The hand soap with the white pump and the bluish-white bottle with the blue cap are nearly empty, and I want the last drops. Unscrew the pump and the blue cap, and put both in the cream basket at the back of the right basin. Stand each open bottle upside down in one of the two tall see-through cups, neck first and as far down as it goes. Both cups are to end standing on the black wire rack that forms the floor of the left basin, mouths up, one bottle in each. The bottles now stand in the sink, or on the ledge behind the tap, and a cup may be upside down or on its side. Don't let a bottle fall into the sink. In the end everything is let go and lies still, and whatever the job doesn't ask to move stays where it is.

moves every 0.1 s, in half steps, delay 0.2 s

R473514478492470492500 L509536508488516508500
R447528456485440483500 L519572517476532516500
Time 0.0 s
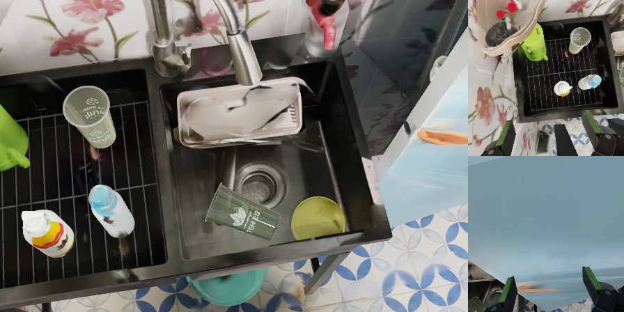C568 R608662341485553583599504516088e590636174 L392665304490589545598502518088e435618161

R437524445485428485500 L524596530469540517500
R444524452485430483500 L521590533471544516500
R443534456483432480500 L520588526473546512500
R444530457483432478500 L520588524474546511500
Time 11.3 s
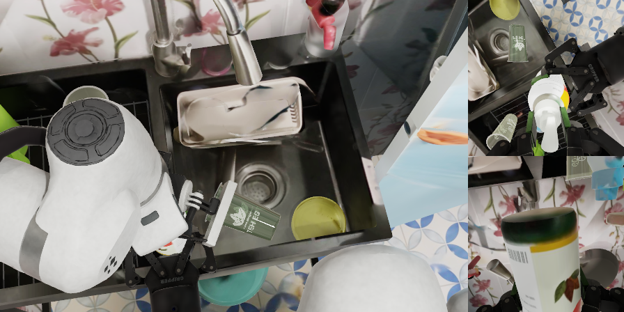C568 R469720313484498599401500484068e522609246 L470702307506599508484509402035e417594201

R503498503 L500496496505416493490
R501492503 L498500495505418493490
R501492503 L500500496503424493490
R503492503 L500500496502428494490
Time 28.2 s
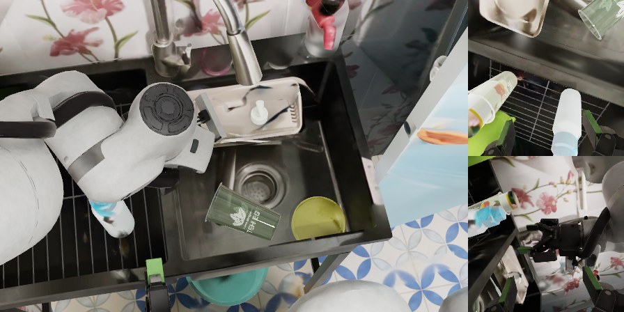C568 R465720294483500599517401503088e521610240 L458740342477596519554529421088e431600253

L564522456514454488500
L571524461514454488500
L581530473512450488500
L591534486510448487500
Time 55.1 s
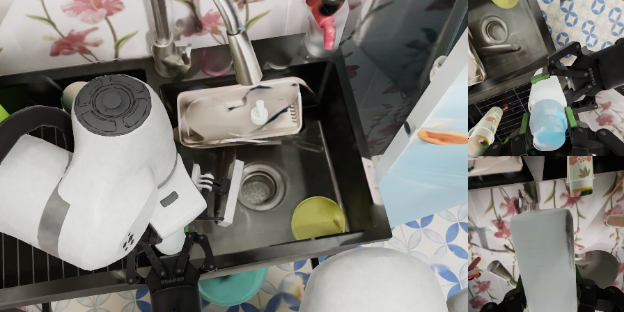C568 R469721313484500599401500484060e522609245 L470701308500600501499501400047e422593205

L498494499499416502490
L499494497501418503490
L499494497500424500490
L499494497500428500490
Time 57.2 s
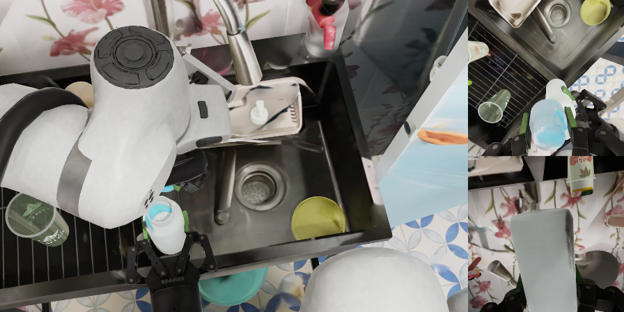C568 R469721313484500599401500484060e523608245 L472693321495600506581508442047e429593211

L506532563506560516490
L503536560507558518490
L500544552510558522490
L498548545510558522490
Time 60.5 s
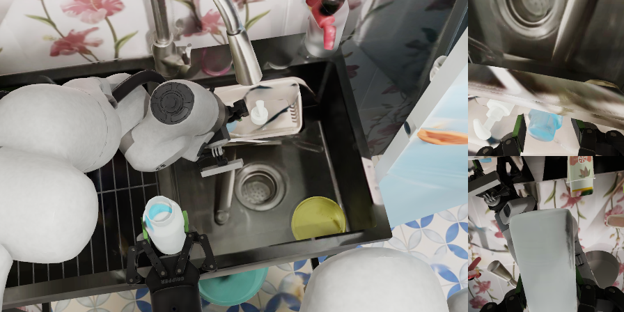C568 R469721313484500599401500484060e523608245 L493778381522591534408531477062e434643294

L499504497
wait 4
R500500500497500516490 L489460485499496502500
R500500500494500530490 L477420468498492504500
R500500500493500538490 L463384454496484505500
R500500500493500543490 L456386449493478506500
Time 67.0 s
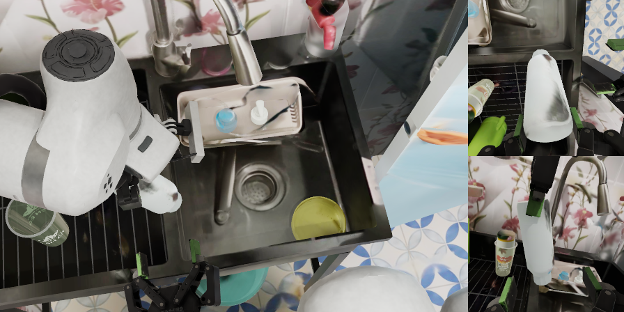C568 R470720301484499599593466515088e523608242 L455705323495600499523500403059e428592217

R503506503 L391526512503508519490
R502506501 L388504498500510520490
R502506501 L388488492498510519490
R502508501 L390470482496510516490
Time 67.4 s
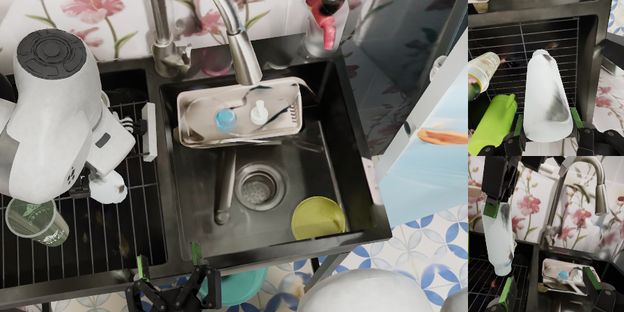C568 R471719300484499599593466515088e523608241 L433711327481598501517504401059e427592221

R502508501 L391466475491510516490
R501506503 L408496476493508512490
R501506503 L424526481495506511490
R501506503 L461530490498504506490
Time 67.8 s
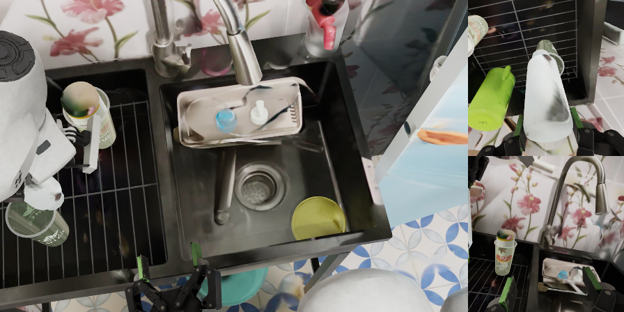C568 R471720300484499599593466515088e523608241 L410706324469595498509501400059e426592217

R502506501 L489508500
R502506501 L505492504
R501504503 L502496496
R501504503
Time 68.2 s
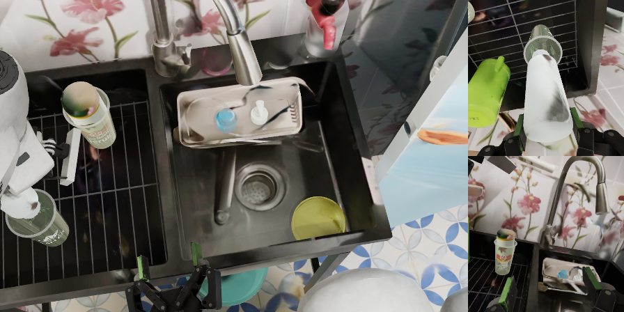C568 R471720300484500599593466515088e523608241 L403710323466594498507500400059e426592218

R502504501
hold
hold
hold
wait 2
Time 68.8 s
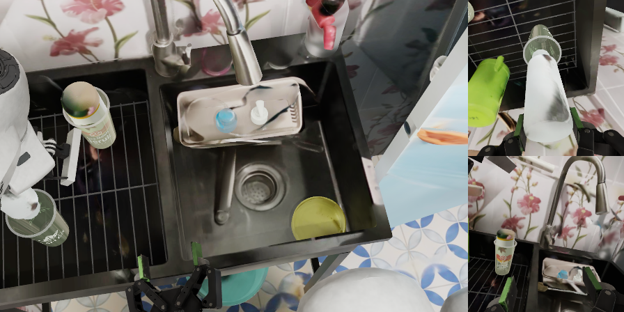C568 R471720301484500599593466515088e523608241 L403710322466594498507500400059e426592218

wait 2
L501526498
L500552496499500497490
L499576502
L497580507
L499578506
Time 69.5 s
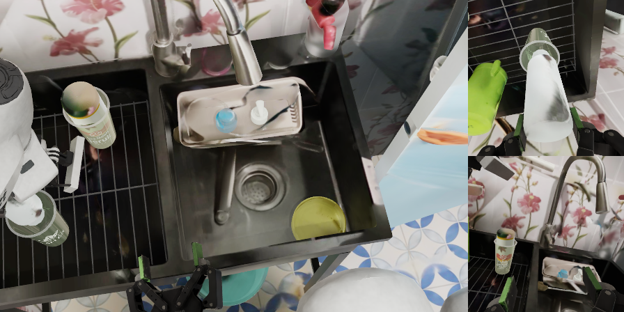C568 R471720301484500599593466515088e523608241 L403717321467594497507499400059e425592221

L501578503
L498576504
L498576506
L500568504
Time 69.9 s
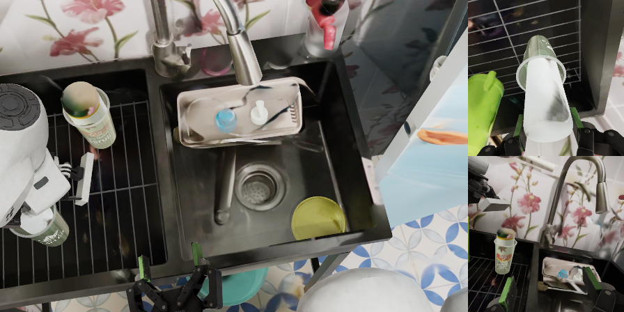C568 R471720301484500599593466515088e523608241 L403733321467594497507499400059e422593234

L499558506
L499538506
L500530504
L501514503
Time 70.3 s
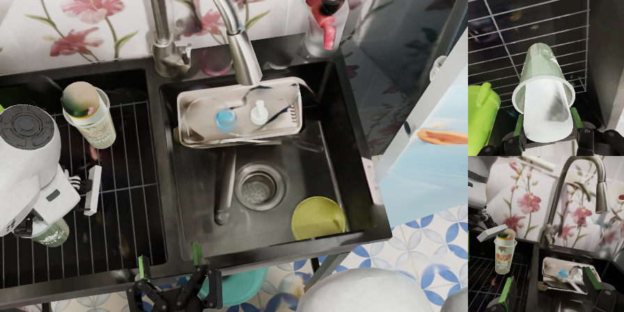C568 R471720301484500599593466515088e523608241 L403746321467594497507499400059e418596246

L501506503
hold
hold
hold
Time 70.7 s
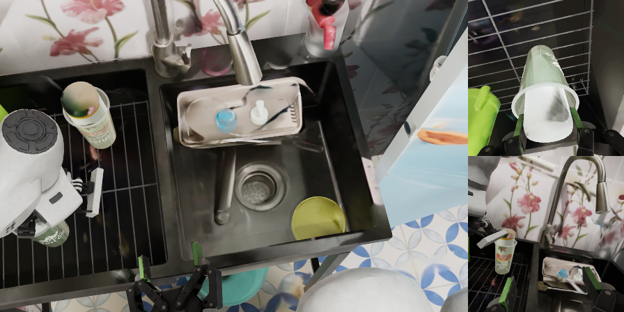C568 R471720301484500599593466515088e523608241 L403749321467594497507499400059e417598249

hold
L500502500500500500519
L500504500500500500519
L500504500500500500519
L500504500500500500512
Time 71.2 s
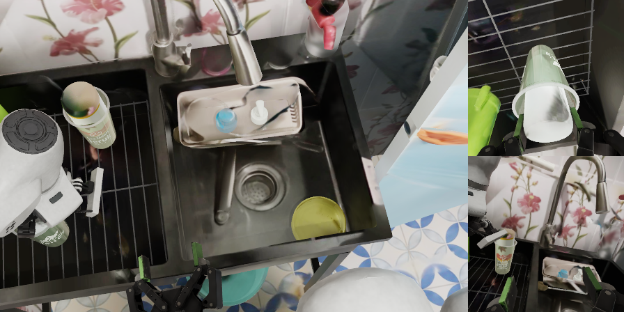C568 R471720301484500599593466515088e523608241 L403749322467594497507499400065e417597249

L503466499500500500514
L503428497500500500510
L508396486500500500508
L515398476
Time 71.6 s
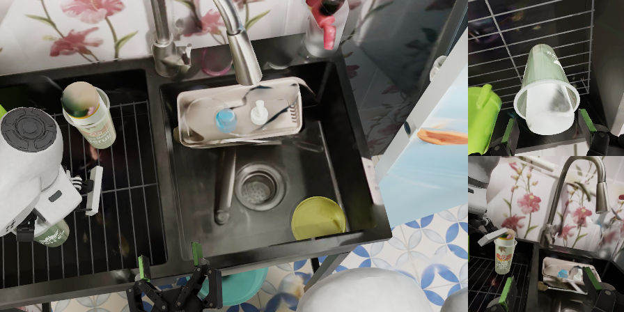C568 R471720301484500599593466515088e523608241 L402745322467594497507500400084e418597245

L522408468
L523408466
L526416463
L527426462
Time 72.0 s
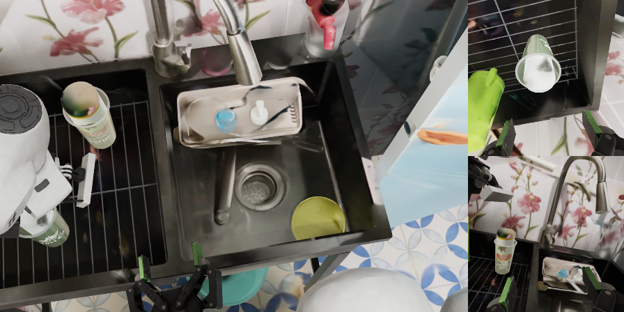C568 R471720301484500599593466515088e523608241 L405723318466594498507500400088e425592223

L516464477
L506492492
L500510500
L499506502
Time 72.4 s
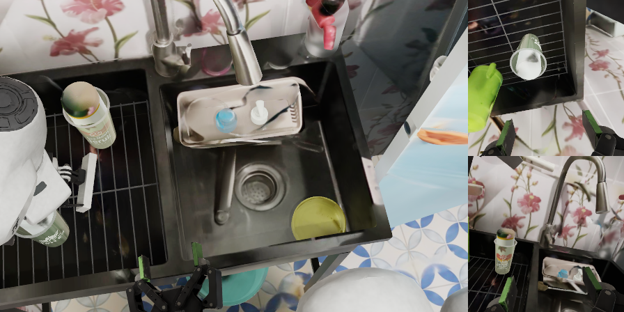C568 R471720301484500599593466515088e523608241 L409710312466594498507500400088e427593207

hold
hold
hold
hold
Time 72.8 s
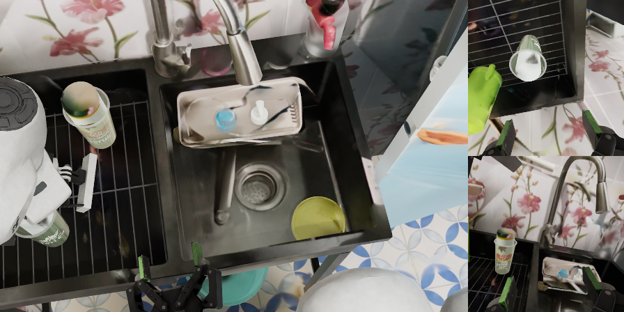C568 R471720301484500599593466515088e523608241 L409711313467594497507500400088e427593209

hold
hold
hold
hold
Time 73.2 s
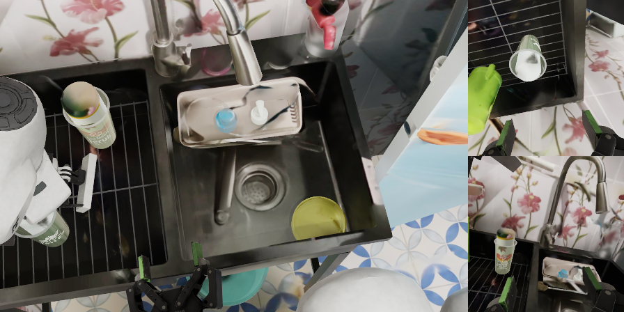C568 R471720301484500599593466515088e523608241 L409711313467594497507500400088e427593209

hold
hold
hold
hold
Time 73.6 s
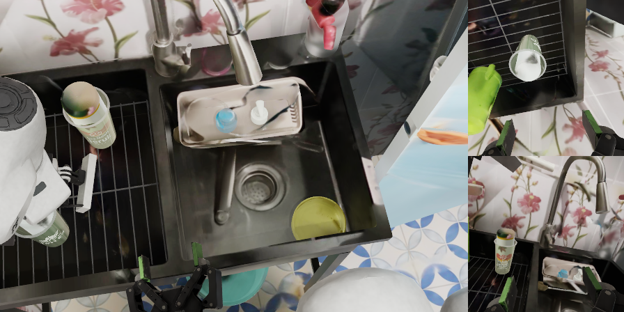C568 R471720301484500599593466515088e523608241 L409711313467594497507500400088e427593209

hold
hold
hold
hold
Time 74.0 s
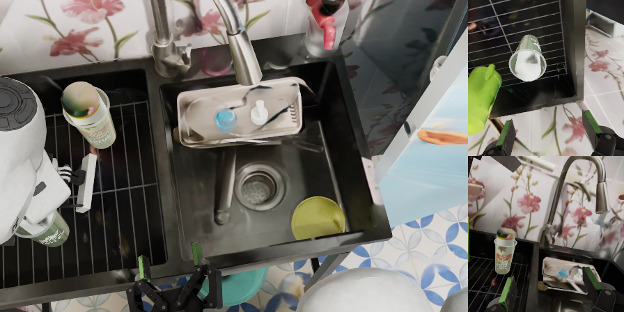C568 R471720301484500599593466515088e523608241 L409711313467594497507500400088e427593209

done
